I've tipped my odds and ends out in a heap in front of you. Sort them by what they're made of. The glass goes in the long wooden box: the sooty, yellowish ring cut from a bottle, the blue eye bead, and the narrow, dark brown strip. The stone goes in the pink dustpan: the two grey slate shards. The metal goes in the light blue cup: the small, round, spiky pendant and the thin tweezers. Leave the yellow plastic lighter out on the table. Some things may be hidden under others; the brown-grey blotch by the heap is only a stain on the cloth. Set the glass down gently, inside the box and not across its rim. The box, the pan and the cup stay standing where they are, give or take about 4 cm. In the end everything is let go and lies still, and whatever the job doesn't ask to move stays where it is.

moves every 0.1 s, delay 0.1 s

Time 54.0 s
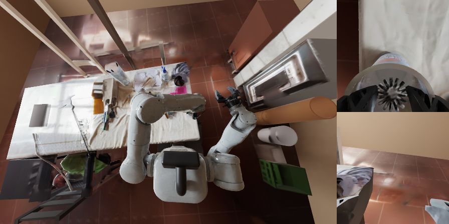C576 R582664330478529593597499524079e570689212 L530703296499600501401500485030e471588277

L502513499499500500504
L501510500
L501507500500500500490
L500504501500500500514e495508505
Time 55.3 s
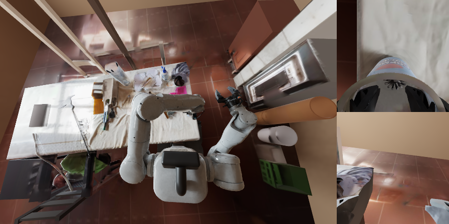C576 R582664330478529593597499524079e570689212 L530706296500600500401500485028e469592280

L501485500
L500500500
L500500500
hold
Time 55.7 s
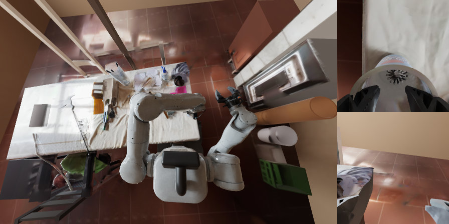C576 R582664330478529593597499524079e570689212 L531702296501600500401501485028e468590279

L500498500
hold
hold
L500493500
L500487500
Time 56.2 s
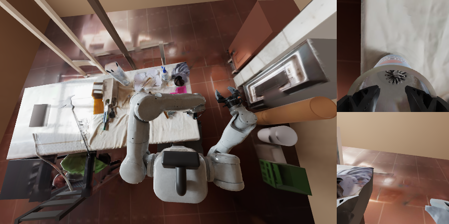C576 R582664330478529593597499524079e570689212 L530702296500600500401500485028e468590279

L500484501500500500506
L500484500500500500506
L501485500
L501485500
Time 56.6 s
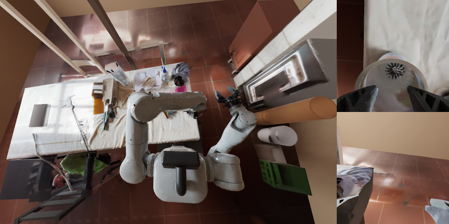C576 R582664330478529593597499524079e570689212 L530696296500600500401500485033e467587277

L500485500501508503515
L500484500503515506515
L501484502504518506508
L501484502503518506500e506497496
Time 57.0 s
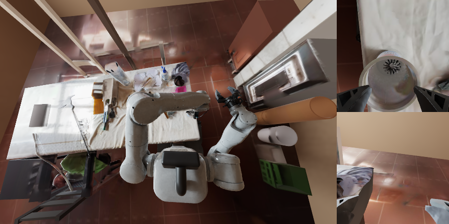C576 R582664330478529593597499524079e570689212 L530690295493600503400493502047e469584275

L501484502503518507500e506498497
L503485500503518506500
L502485500503518507500
L501484502504518507500
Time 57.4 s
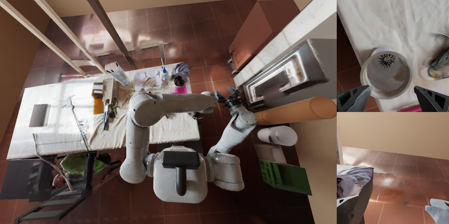C576 R582664330478529593597499524079e570689212 L530685295486599509405484525047e471582274

L502491502503510503500
L501496500e498502502
L499499500e498503503
hold
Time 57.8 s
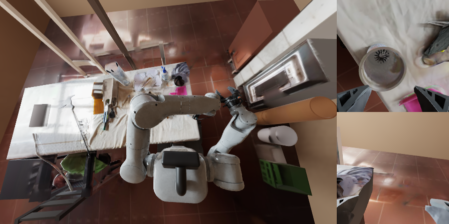C576 R582664330478529593597499524079e570689212 L530681296483597514409479536047e473581272

hold
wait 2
L496503502500501501500e500501501
L487508508503504503500e497501501
L474515515505507505500e492500503
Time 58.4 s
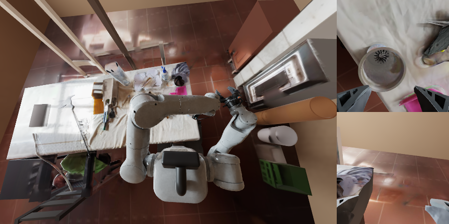C576 R582664330478529593597499524079e570689212 L529682297482597515410478537047e472581273

L462522517506510506500e488500504
L454526516506513508500e485499504
L449528511504516509500e484500504
L447528505502517509500e482500504
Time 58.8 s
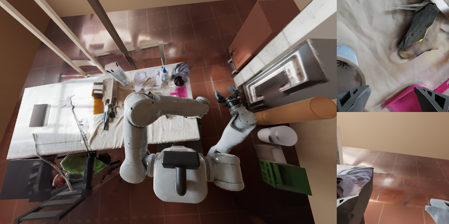C576 R582664330478529593597499524079e570689212 L515690304478593528420466550047e467581274

L448527498500517509500e482500504
L453525491498516508500e484500503
L460522487496514507500e486500502
L468517486496510505500e489500502
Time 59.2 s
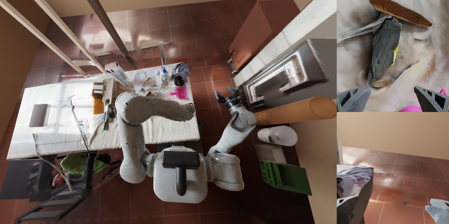C576 R582664330478529593597499524079e570689212 L496700304476591534439458567047e460581275

L480510490497506503500e493500501
L491504495e497500500
L498501499
hold
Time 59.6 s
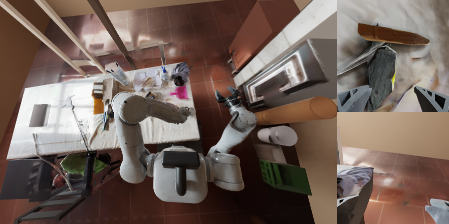C576 R582664330478529593597499524079e570689212 L489704300475591533446459573047e458581276

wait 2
L500505501500499500500
L500510500500498500500
L500512500
L500512500500498501500
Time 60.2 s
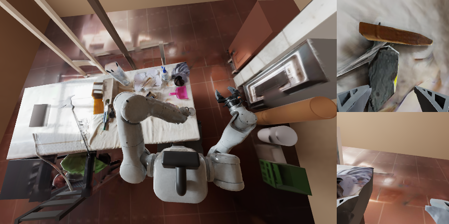C576 R582664330478529593597499524079e570689212 L489707300475591533445459573047e459583277

L500512501
L500513500
L499513500
L499512500
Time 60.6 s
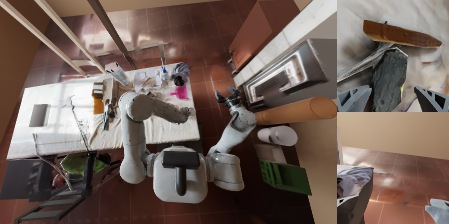C576 R582664330478529593597499524079e570689212 L490711300474591532444459572047e461586278

L499509500
L500507501
L500504501501500500481
L500501501501500500481
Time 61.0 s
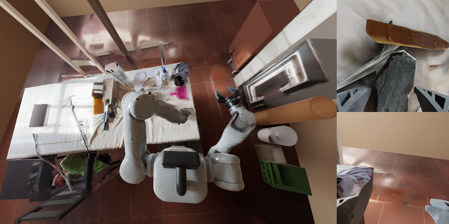C576 R582664330478529593597499524079e570689212 L489715300474591532444458572044e462589280

L500500500500501500489
L500500500500501500490
L499500500500500500490
L499495500
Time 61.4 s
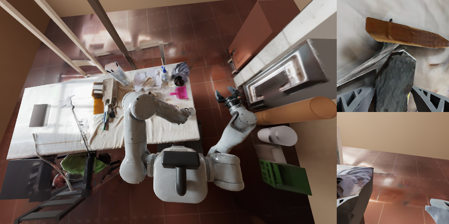C576 R582664330478529593597499524079e570689212 L490715301474591533444458572040e462589280

L499490500
L500486501
L501486501
L501486500500492497490
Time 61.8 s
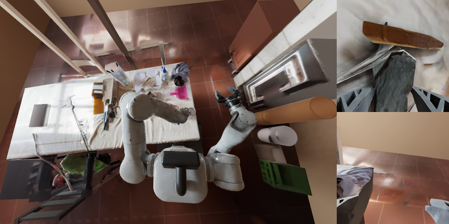C576 R582664330478529593597499524079e570689212 L489711300474591533444458572040e461587279

L501486500501484494490
L502485502502482493490
L502485502501482494490
L502490503501490496490
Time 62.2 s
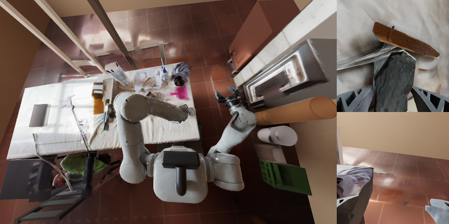C576 R582664330478529593597499524079e570689212 L489706299474593527427463558040e457584277

L502495504501497498490
L501498501
hold
L501499501
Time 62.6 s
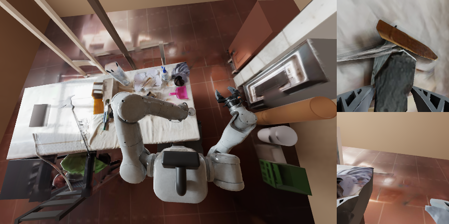C576 R582664330478529593597499524079e570689212 L489705300474593526423464553040e456583277

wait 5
L501499503501499500490e502500500
L503501508501495499490e504502501
L504502515501489498490e506506503
L505504522502483498490e508510505
L507506527503478497490e511513506
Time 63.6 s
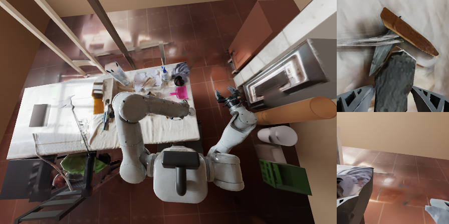C576 R582664330478529593597499524079e570689212 L491705306473593524415466540040e457584278

L510507531503475495490e512515507
L511505535503473494490e513516507
L514504537503471493490e514517506
L517503538503470492490e515519506
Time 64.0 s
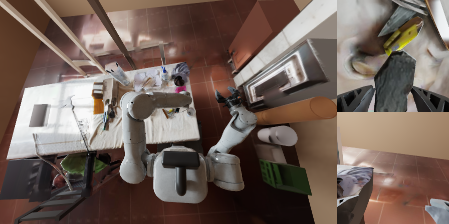C576 R582664330478529593597499524079e570689212 L496706317474595517404472507040e462589280

L519502537503471492490e515520506
L520501536503472491490e515520505
L523499534503473490490e514519504
L523497532503475490490e513518503
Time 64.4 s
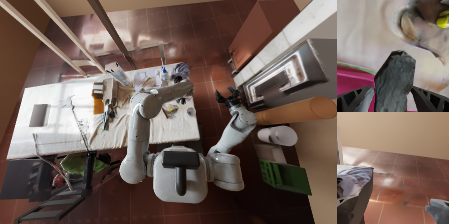C576 R582664330478529593597499524079e570689212 L504706331481598511407486465040e468597282

L523495527502478490490e512516502
L520495523501482491490e511514501
L517495519501486492490e509512501
L513496514501490494490e506509500
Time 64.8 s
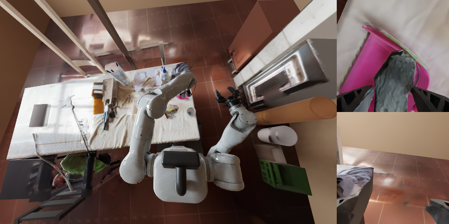C576 R582664330478529593597499524079e570689212 L514704342493599509421500439040e472602282

L507498508500494497490e504506500
L502501502e502503500
L500503499
L499503499
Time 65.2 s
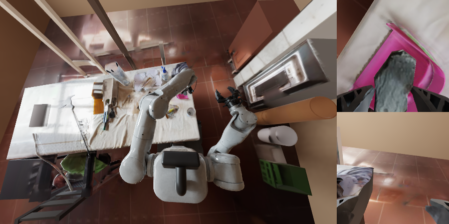C576 R582664330478529593597499524079e570689212 L517702345497600509426504433040e474605282

L499502499
L499502499
L499502498
L499502498
L499502498
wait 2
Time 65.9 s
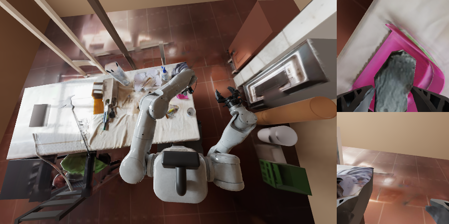C576 R582664330478529593597499524079e570689212 L517703345497600509426504433040e474605283

L499506501500497500490
L498511502500495500490
L498515501500496500490
L499515500500497500490
L499515499
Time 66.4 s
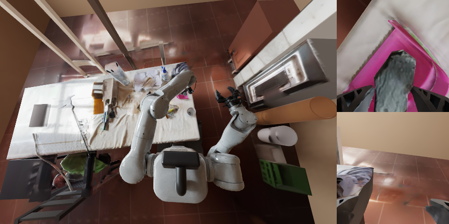C576 R582664330478529593597499524079e570689212 L516706346497600509430504429040e474608283

L499515499
L499515499
L500515499
L500515499
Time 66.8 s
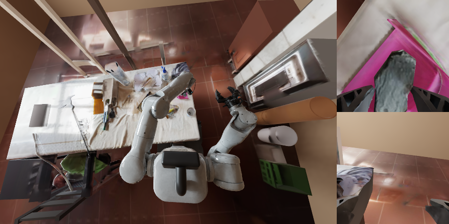C576 R582664330478529593597499524079e570689212 L516711346497600509431504428040e475611283

L499515499
L499511500
L500508499
L500505499500500501514
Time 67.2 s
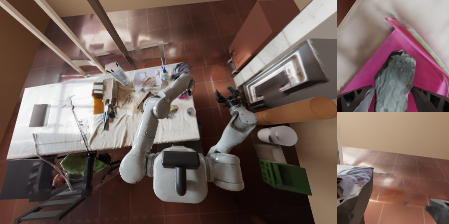C576 R582664330478529593597499524079e570689212 L516716346497600509431504428040e475615283

L499503499499500501505
hold
hold
L500502499
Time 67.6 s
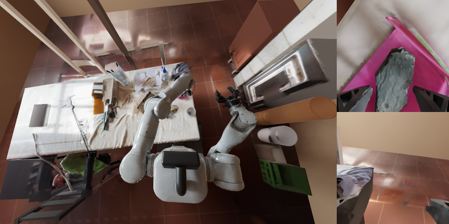C576 R582664330478529593597499524079e570689212 L516716346496600509431504428044e476616283

L500502498
hold
L500496499
L500490500
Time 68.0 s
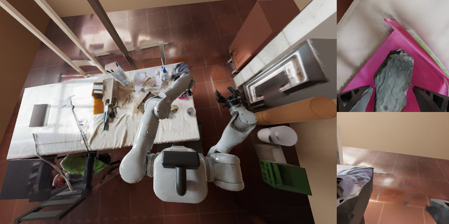C576 R582664330478529593597499524079e570689212 L516717345496600508431503428044e476616283

L500486501501500500489
L500486500501500499489
L500487500500500499494
L500487500
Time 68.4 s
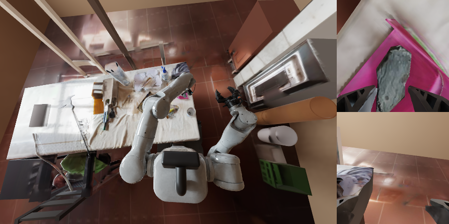C576 R582664330478529593597499524079e570689212 L516712345496600509431504428034e475612283

L501487499498508500500
L501487499495516499500
L500491502497511499500
L500497503
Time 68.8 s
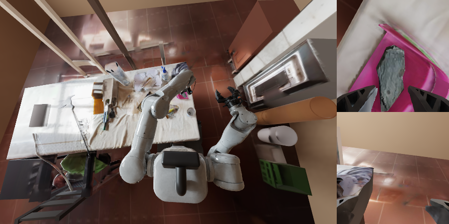C576 R582664330478529593597499524079e570689212 L516706346498600505421502438034e474610283

hold
hold
L499501499e499498500
L496501498501501501500e497494500
L489501497501503502500e494489500
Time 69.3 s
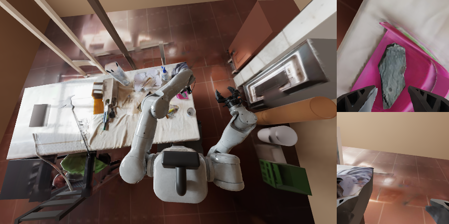C576 R582664330478529593597499524079e570689212 L516707345498600505421502439034e474609283

L483500495502504502500e491483499
L477500493502504503500e489478498
L471500488501505504500e488475497
L467500485501506504500e486472495
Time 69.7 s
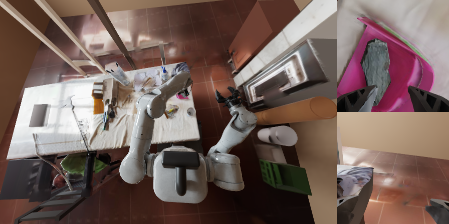C576 R582664330478529593597499524079e570689212 L510707343496600508417501444034e470602283

L462500479501506504500e484469493
L460499473500505503500e483467490
L459499467498504502500e483467488
L459498463498504501500e483468486
